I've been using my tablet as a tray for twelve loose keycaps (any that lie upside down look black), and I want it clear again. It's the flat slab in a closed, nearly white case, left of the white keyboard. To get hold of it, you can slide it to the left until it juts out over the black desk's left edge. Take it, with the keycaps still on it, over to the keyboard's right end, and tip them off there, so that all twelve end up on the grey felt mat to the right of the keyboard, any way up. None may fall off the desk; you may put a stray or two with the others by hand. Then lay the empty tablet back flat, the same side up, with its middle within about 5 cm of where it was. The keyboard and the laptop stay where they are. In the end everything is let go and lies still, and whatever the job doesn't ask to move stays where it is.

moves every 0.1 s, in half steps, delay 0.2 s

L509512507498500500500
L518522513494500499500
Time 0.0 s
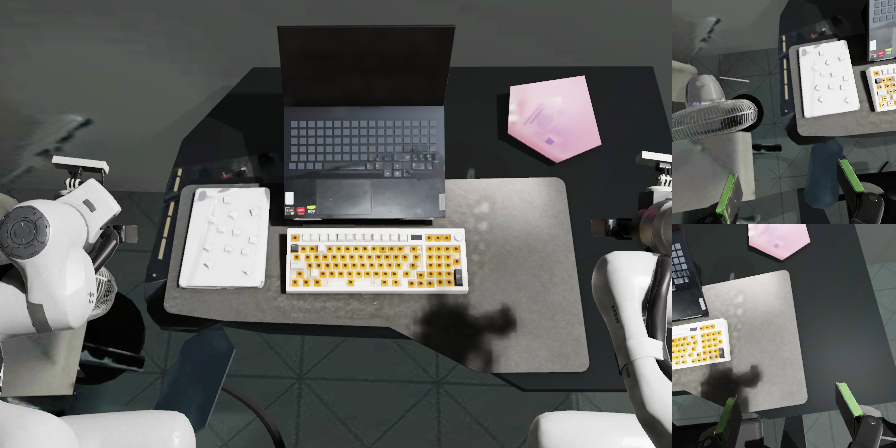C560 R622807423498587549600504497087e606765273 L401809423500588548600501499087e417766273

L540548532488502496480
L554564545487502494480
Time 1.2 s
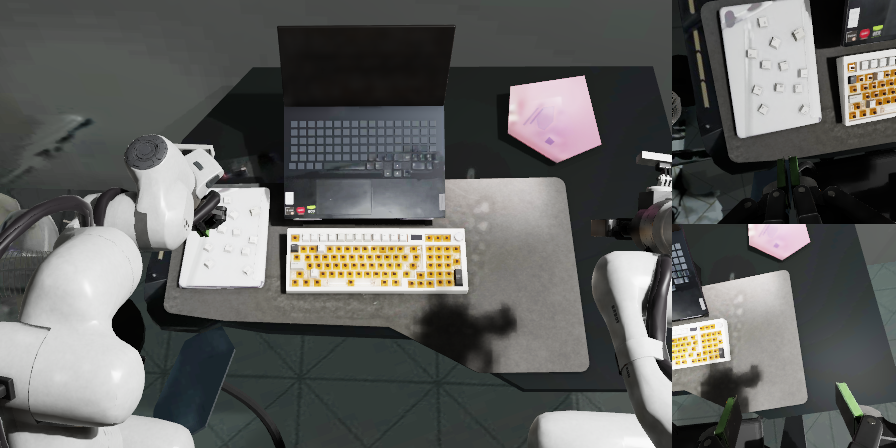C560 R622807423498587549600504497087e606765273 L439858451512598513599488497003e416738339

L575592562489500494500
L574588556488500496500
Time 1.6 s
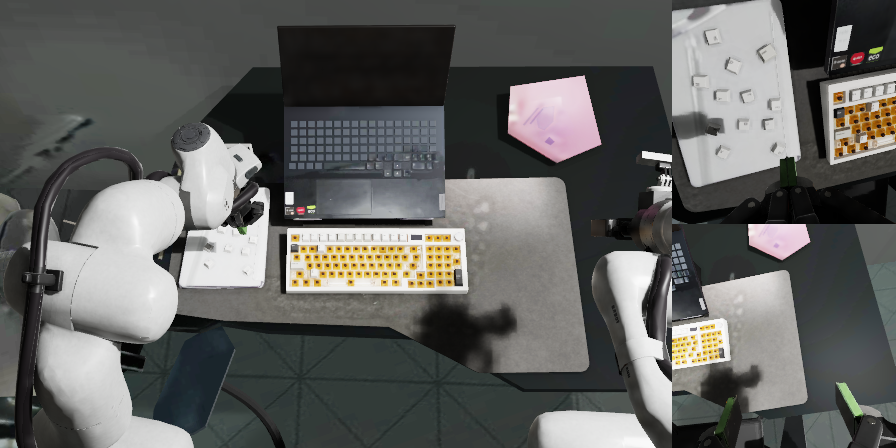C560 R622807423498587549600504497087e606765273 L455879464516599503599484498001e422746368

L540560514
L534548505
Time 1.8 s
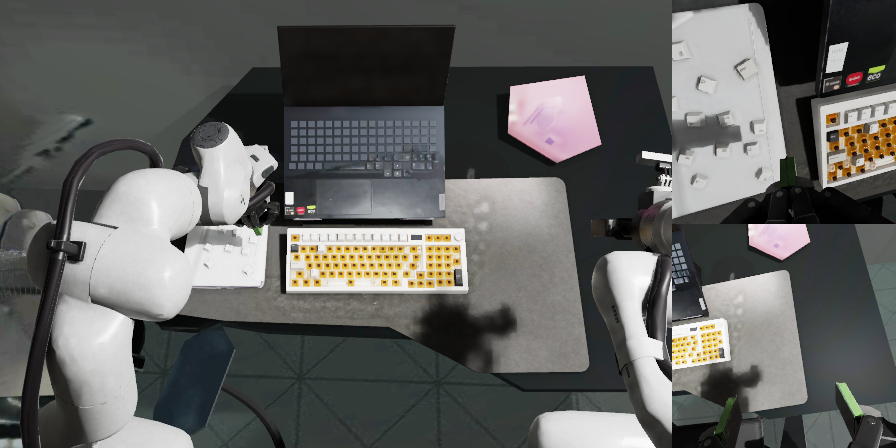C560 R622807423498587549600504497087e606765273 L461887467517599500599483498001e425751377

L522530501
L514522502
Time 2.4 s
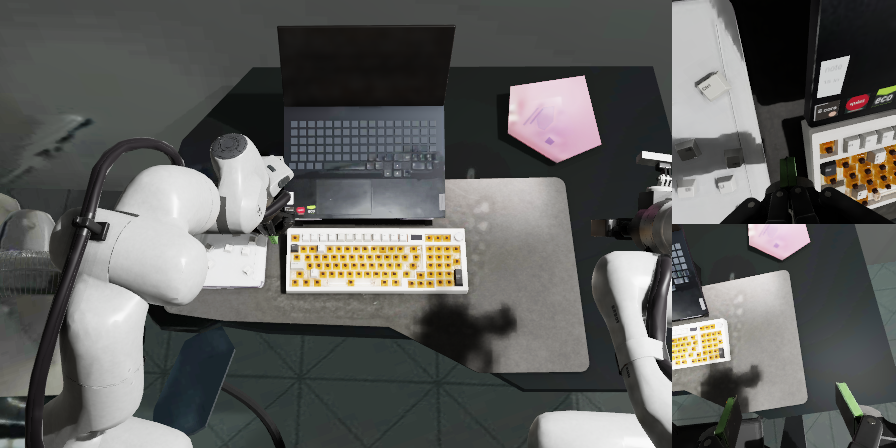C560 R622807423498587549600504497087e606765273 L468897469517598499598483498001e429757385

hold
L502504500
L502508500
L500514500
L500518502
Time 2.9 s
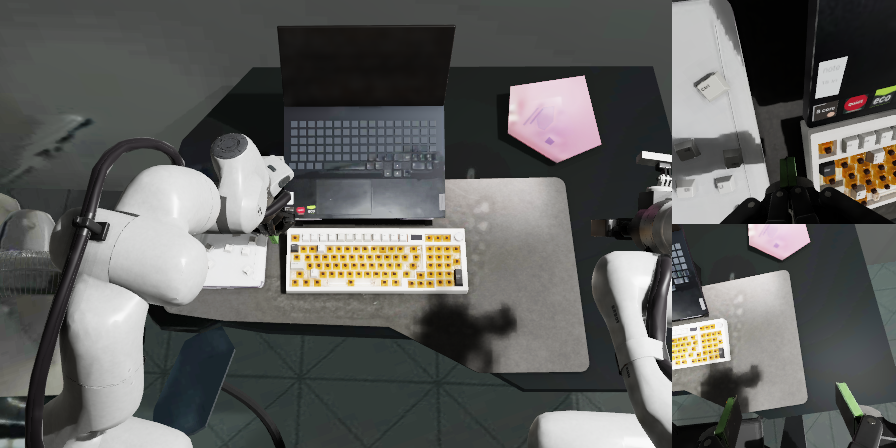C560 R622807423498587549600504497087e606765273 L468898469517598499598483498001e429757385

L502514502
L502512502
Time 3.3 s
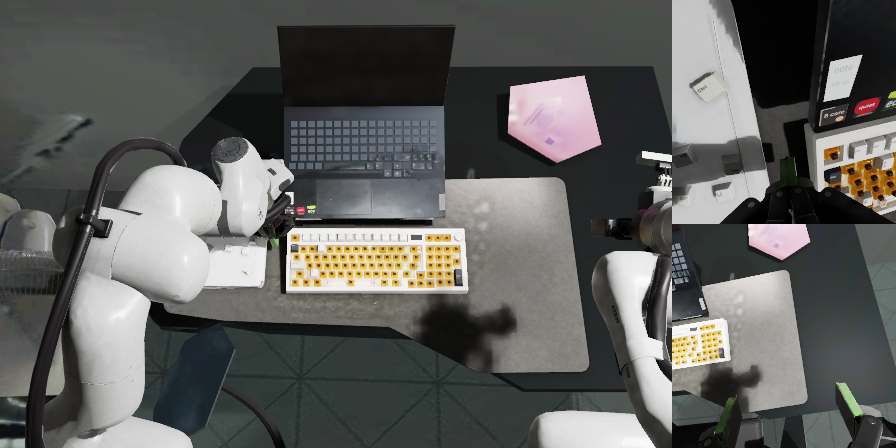C560 R622807423498587549600504497087e606765273 L468900468517598499598483499001e429758386

L502514502
L502514502
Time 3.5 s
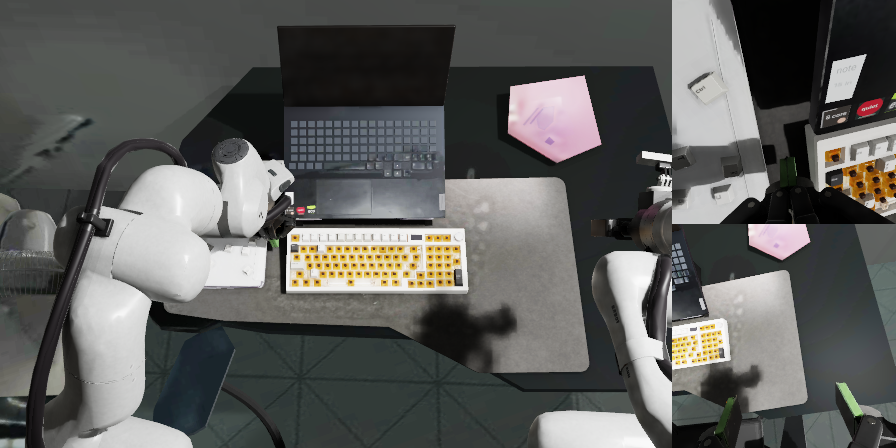C560 R622807423498587549600504497087e606765273 L468901468517598499598483499001e429759387

L502510502
L500510502
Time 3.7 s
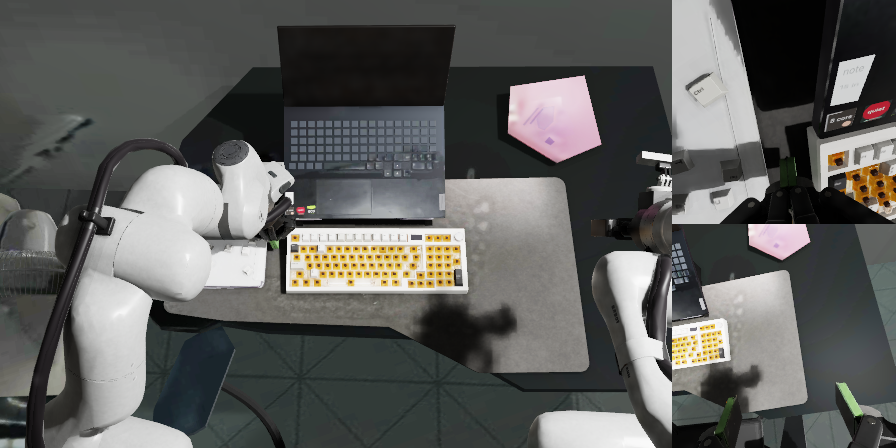C560 R622807423498587549600504497087e606765273 L468903468517598499598483499001e429759388

L500508502
L502510502
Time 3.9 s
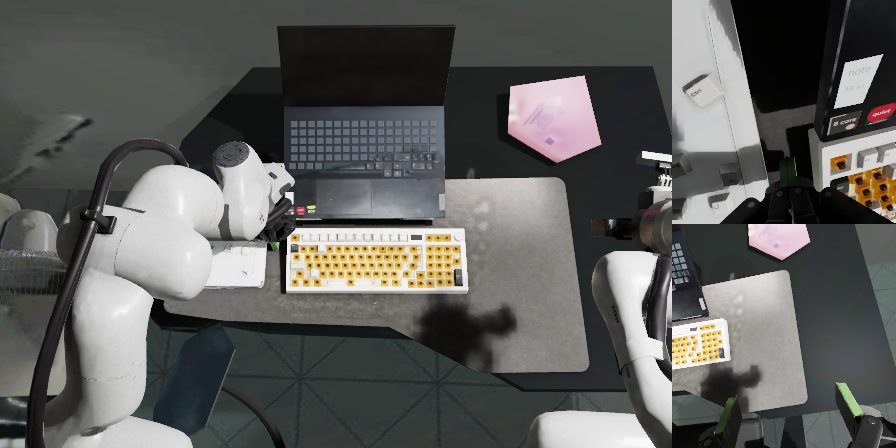C560 R622807423498587549600504497087e606765273 L468904468517598499598483499001e430760388

L502512502
L502510502
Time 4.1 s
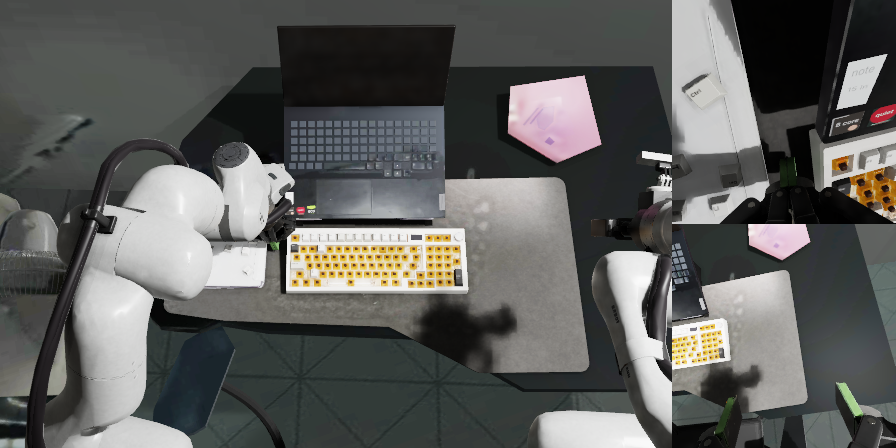C560 R622807423498587549600504497087e606765273 L468904468517598499598483499001e430760389

L500510502
L500508502
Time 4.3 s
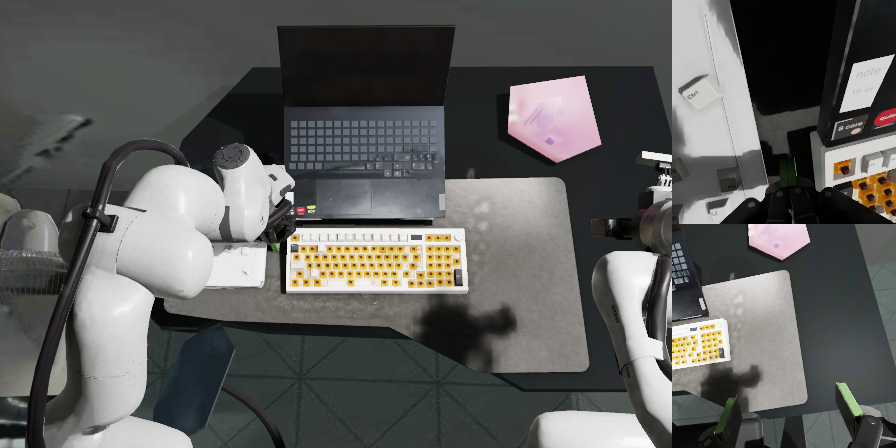C560 R622807423498587549600504497087e606765273 L468905468517598499598483499001e430761389

L500510502
L500512502
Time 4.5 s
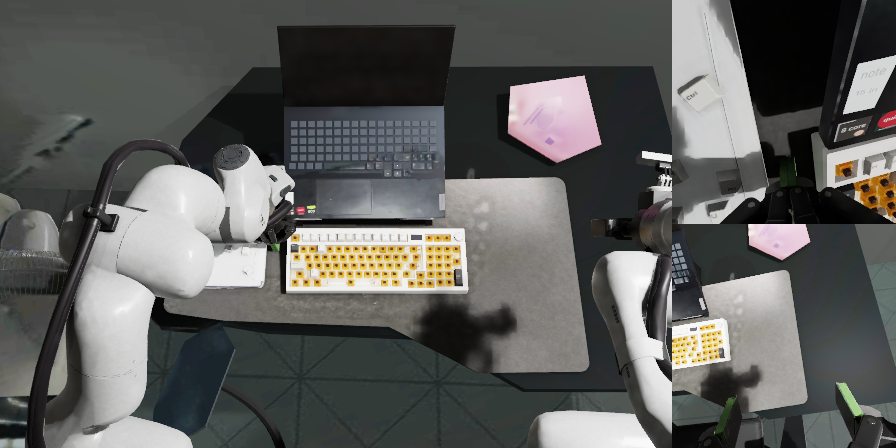C560 R622807423498587549600504497087e606765273 L468906468517598499598483499001e430761389

L500500500
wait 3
L496500499499500506500
L494498499500500512500
L486496500500500526500
L482496501501500535500
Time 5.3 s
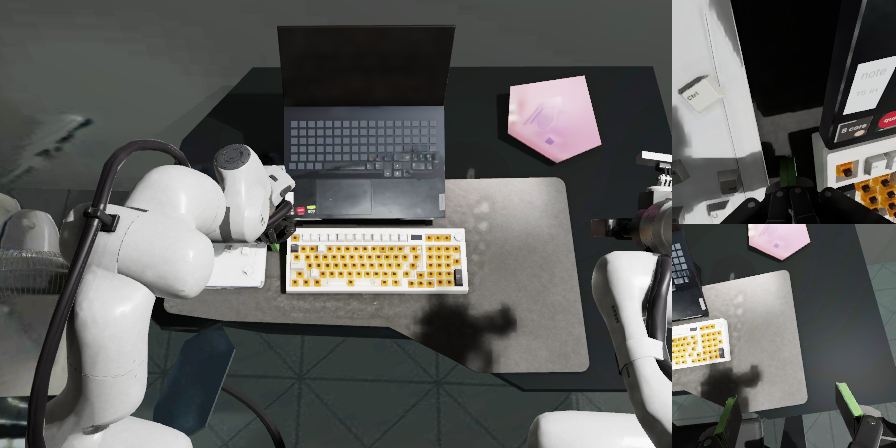C560 R622807423498587549600504497087e606765273 L467906468515599499599485498001e431761389

L469494505501500533500
L460496508502502525500
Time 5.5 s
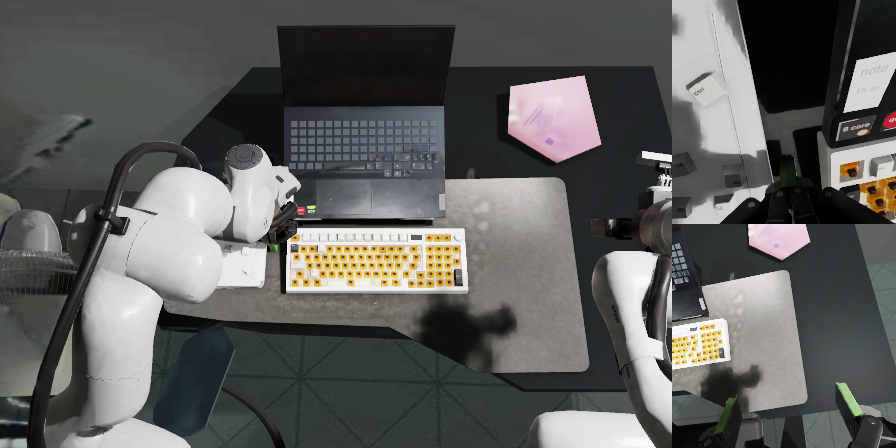C560 R622807423498587549600504497087e606765273 L466906468506600499600494498001e434761388

L442502509500502512500
L436502508499504506500
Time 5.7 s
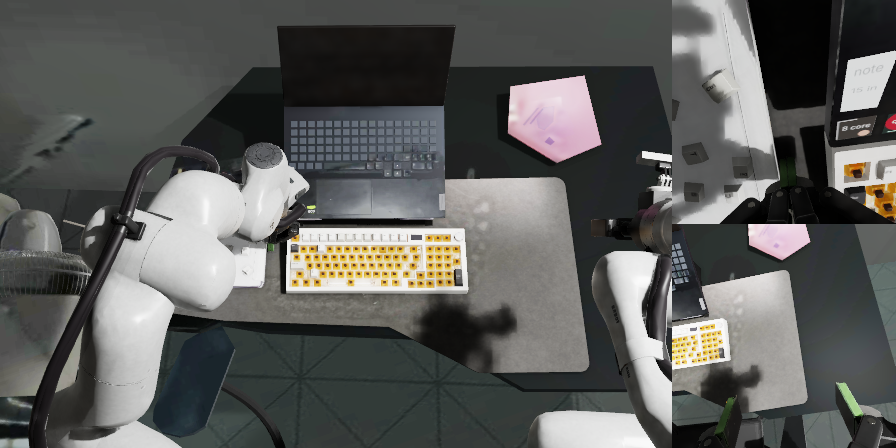C560 R622807423498587549600504497087e606765273 L464905468495600500600505497001e438761386

L436502506
L438500507502504500500
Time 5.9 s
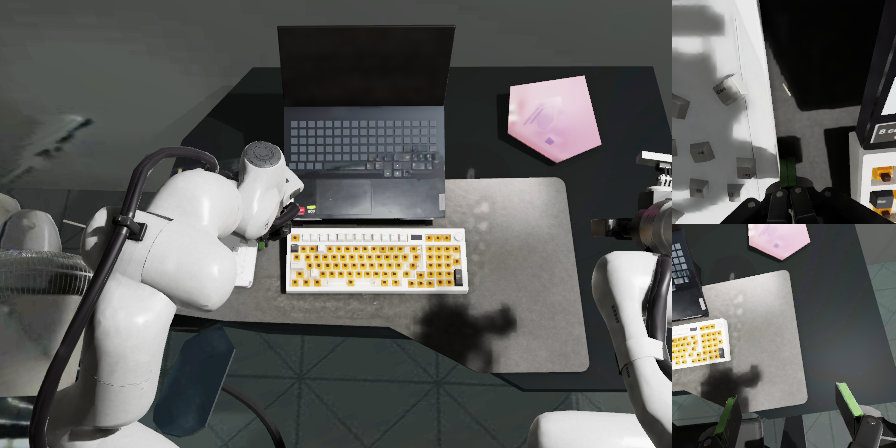C560 R622807423498587549600504497087e606765273 L458905469492600500600508497001e438761386

L440500507
L438502507500504500500
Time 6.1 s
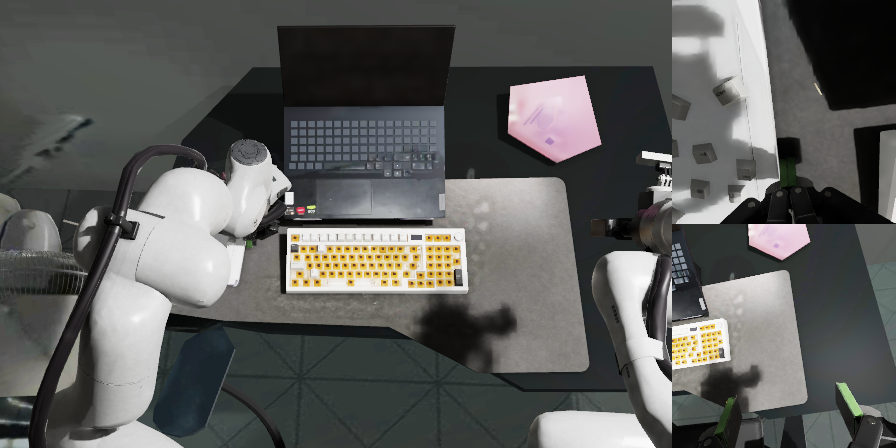C560 R622807423498587549600504497087e606765273 L452905470492600500600508495001e435760387

L440502507
L446502508500504502500
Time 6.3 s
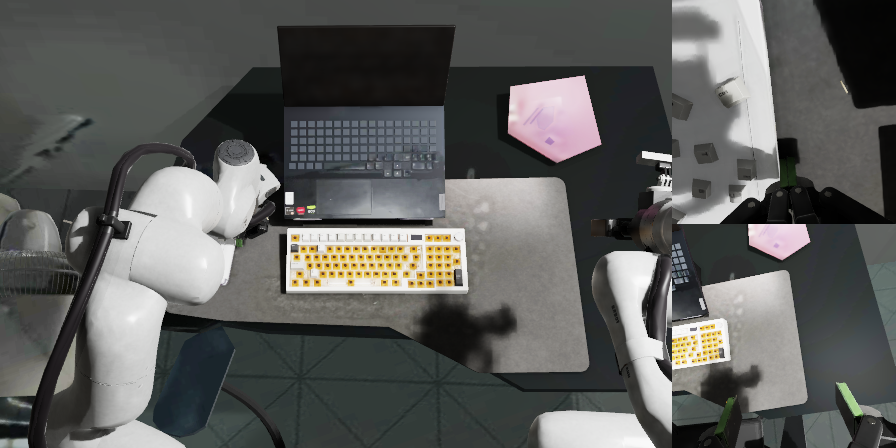C560 R622807423498587549600504497087e606765273 L446905471492600501599508494001e433760387

L463502504
L475500502
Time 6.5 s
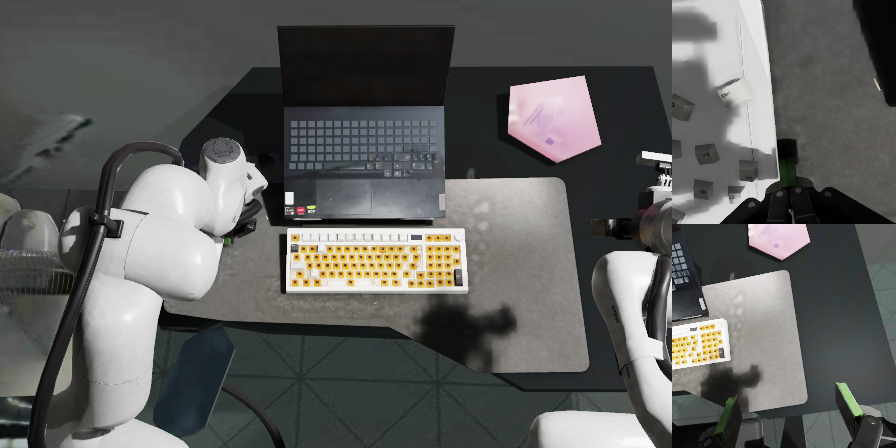C560 R622807423498587549600504497087e606765273 L440905472492600500599508493001e431760387

L488500500
L492500501
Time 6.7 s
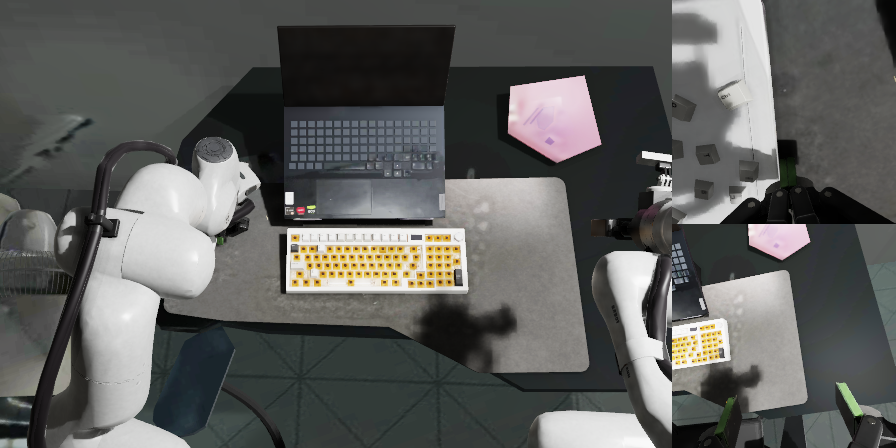C560 R622807423498587549600504497087e606765273 L437905472491600500599509492001e430759388

L496502501
L496502501
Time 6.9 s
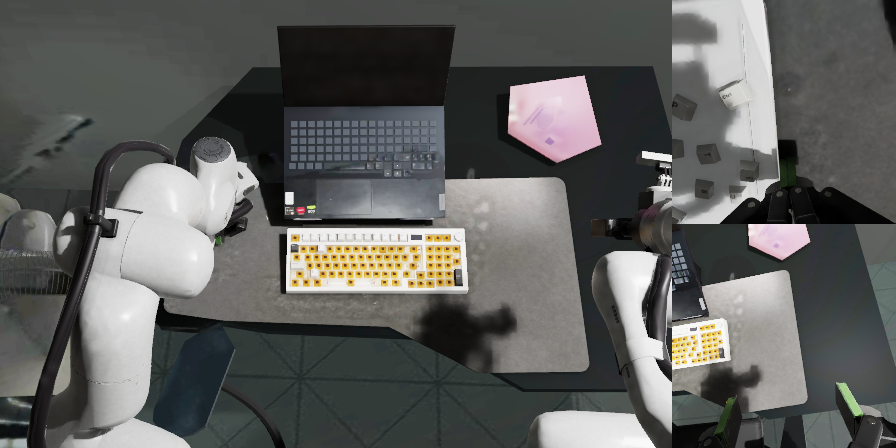C560 R622807423498587549600504497087e606765273 L436905472491600500599509492001e430759388

L496502501
L496502501
L496502501
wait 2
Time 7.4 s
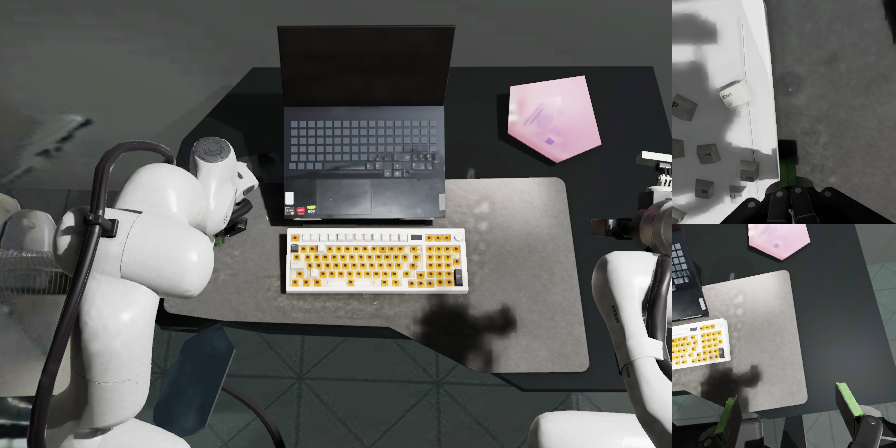C560 R622807423498587549600504497087e606765273 L436905472491600500599509492001e430759388

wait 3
L502488500499504494500
L504476499498506488500
L498456500497508469500
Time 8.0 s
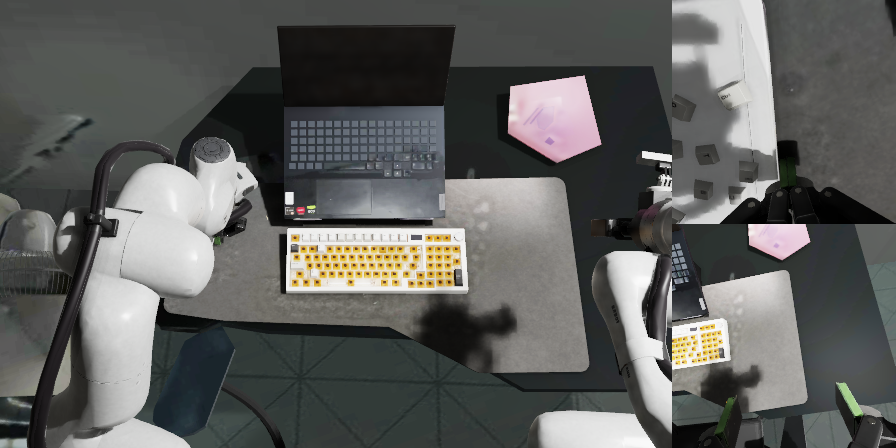C560 R622807423498587549600504497087e606765273 L435905472491600501599509491001e429759388

L494444499494510459500
L471446506494508448514
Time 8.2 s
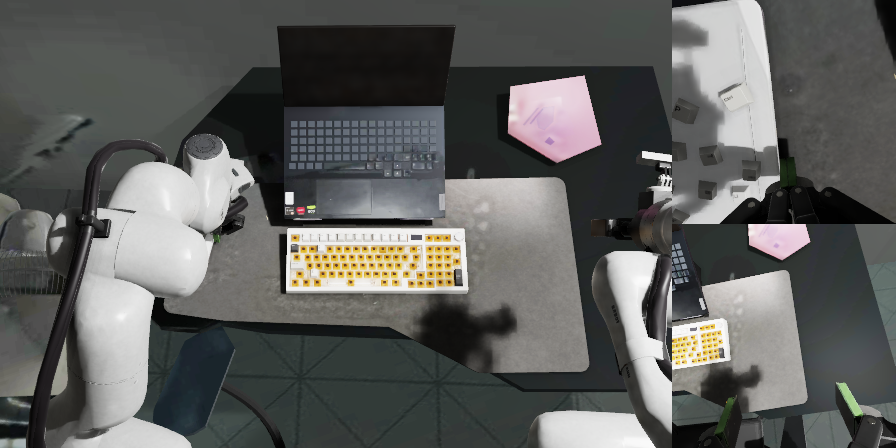C560 R622807423498587549600504497087e606765273 L435902473497600500599503489001e426758387

L462456510492506446508
L451468519492502444512
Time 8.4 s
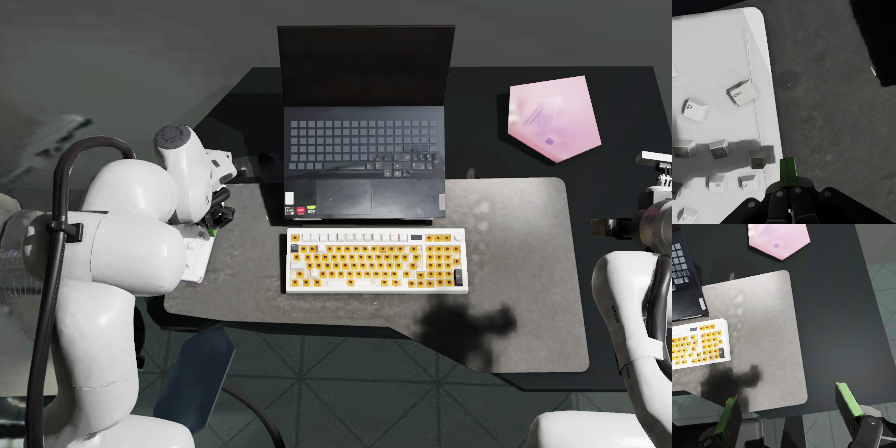C560 R622807423498587549600504497087e606765273 L433897473513599498598487486002e418756385

L442472521490502446500
L431480526492502444515
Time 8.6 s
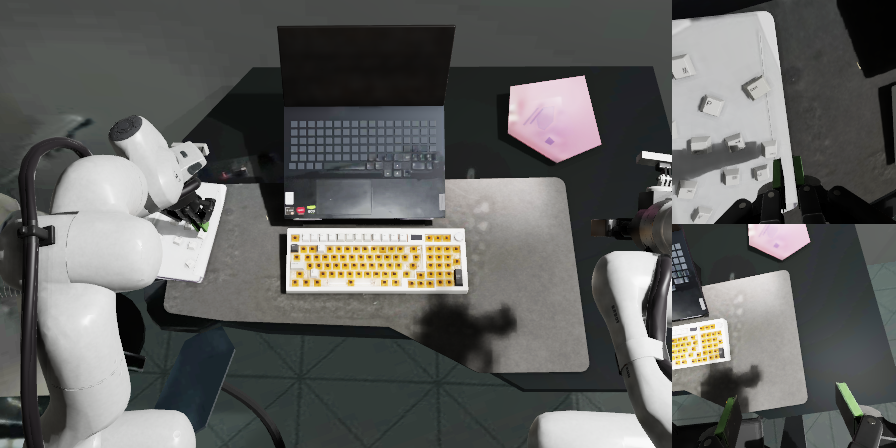C560 R622807423498587549600504497087e606765273 L427893474532595495594468486010e410756385

L423482527492502444510
L415488527492500444517
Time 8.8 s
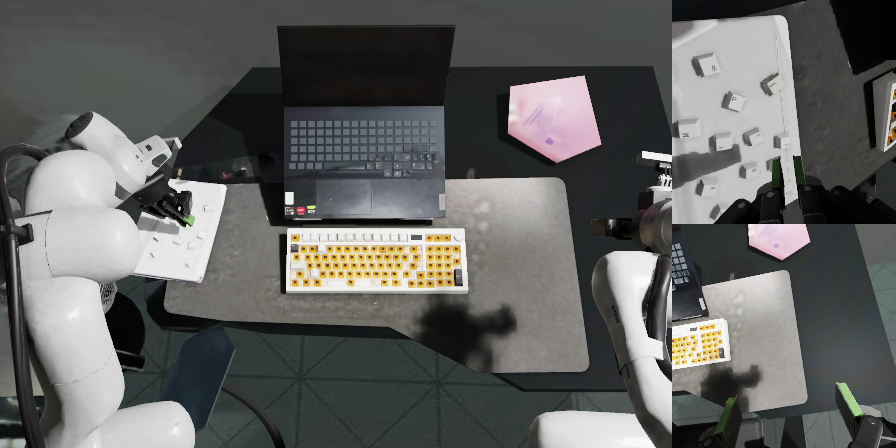C560 R622807423498587549600504497087e606765273 L419890476549586492586450487014e401760388

L415486529492502444509
L420492532493502450516
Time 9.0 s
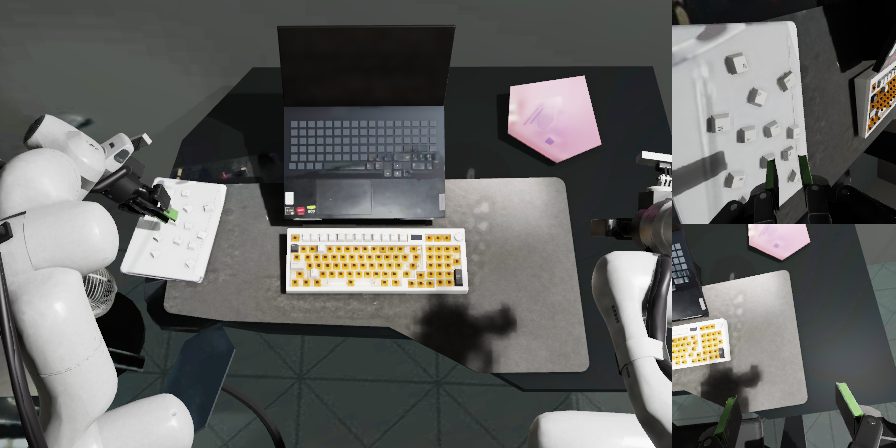C560 R622807423498587549600504497087e606765273 L410890478566575489574433489024e391767392

L425500529495502457508
L452518523497502469507
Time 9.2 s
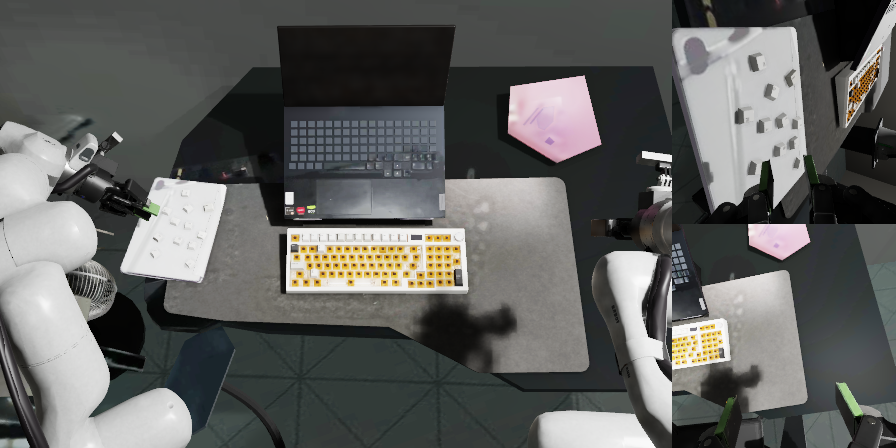C560 R622807423498587549600504497087e606765273 L400889480579560487560420491033e381779396

L469530517497502479500
L488526514499500492500
